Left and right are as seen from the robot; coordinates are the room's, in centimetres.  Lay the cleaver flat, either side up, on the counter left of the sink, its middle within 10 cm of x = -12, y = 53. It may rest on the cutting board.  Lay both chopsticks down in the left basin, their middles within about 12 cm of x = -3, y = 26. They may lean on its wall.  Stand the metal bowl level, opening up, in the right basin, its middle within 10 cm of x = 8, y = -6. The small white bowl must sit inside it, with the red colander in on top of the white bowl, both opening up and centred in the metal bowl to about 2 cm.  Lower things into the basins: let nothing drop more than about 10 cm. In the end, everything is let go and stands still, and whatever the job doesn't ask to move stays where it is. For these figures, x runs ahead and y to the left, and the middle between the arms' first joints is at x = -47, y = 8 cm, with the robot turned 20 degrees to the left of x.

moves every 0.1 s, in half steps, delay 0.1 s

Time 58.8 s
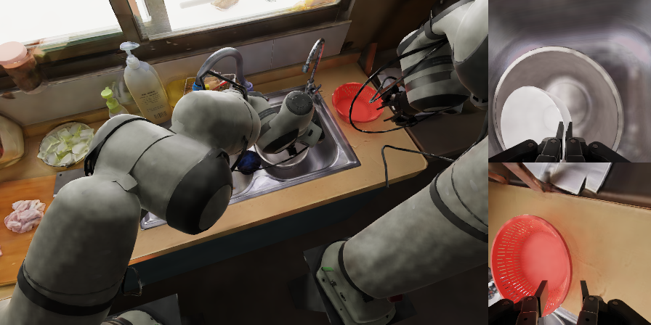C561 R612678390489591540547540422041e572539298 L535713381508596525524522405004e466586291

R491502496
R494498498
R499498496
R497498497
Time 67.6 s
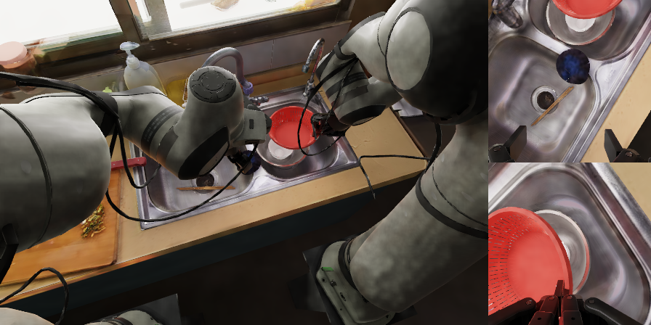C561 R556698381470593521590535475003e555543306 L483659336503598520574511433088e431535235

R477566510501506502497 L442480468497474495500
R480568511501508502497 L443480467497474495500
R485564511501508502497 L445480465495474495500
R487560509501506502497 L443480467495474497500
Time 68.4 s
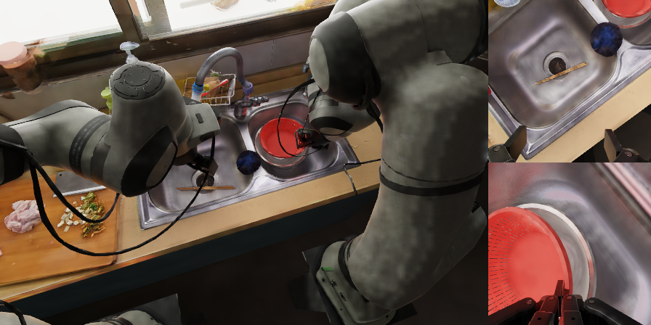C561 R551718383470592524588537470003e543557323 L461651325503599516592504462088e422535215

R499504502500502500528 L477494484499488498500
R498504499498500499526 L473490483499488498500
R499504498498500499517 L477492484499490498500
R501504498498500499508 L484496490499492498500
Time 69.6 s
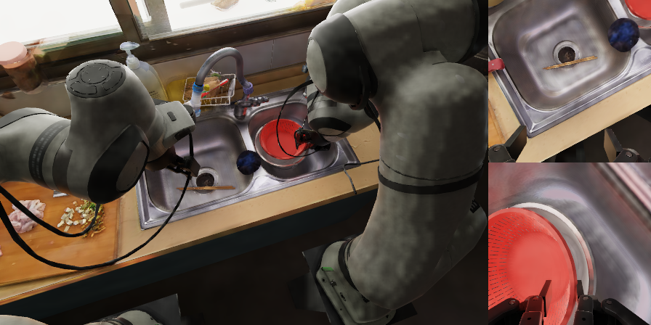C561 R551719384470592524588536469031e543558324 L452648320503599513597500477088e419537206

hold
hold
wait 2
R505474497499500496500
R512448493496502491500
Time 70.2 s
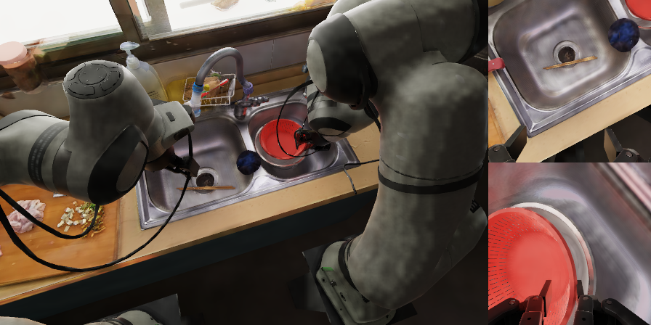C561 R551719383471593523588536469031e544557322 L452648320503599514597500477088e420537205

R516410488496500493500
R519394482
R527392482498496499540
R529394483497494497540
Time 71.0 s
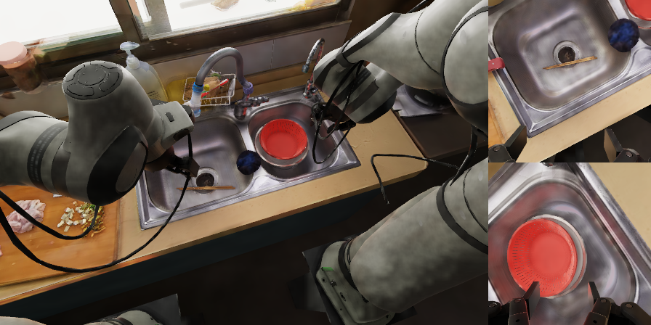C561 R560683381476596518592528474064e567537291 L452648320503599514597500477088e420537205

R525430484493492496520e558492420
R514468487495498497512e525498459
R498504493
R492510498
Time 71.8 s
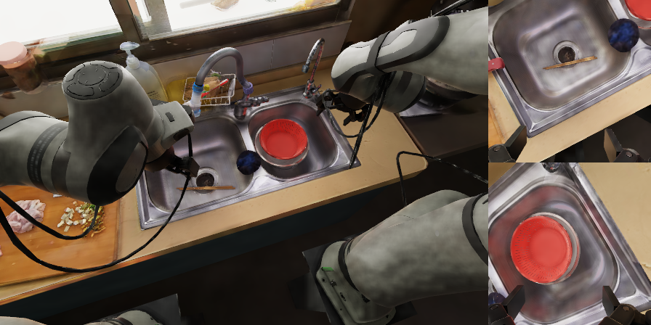C561 R563672379479597513594524476089e576535279 L452648320503599514597500477088e420537205

hold
hold
hold
hold
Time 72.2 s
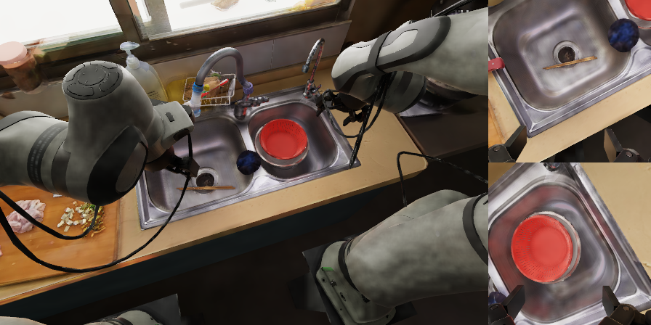C561 R563672379478597513594524477089e576535279 L452648320503599514597500477088e420537205

hold
hold
hold
hold
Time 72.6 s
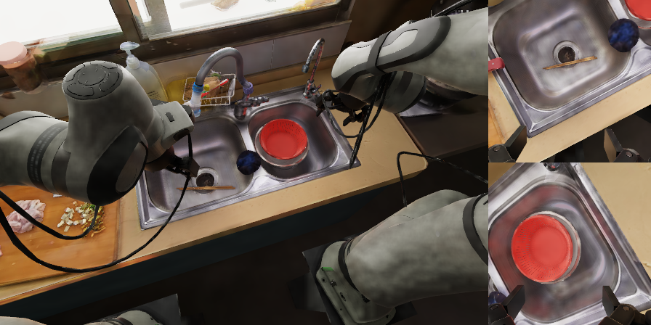C561 R563672379478597513594524477089e576535279 L452648320503599514597500477088e420537205

hold
hold
hold
hold
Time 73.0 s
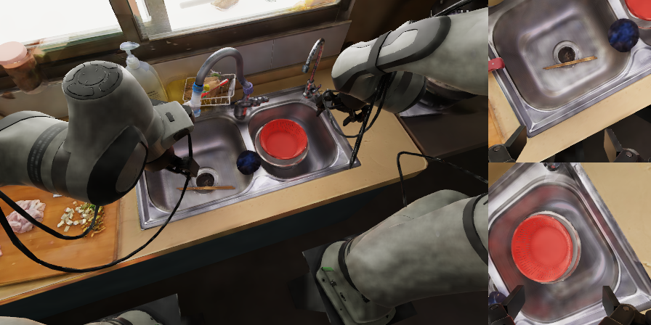C561 R563672379478597513594524477089e576535279 L452648320503599514597500477088e420537205

hold
hold
hold
hold
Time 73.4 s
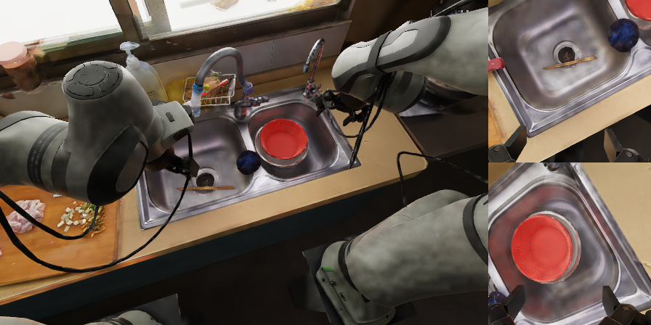C561 R563672379478597513594524477089e576535279 L452648320503599514597500477088e420537205

done
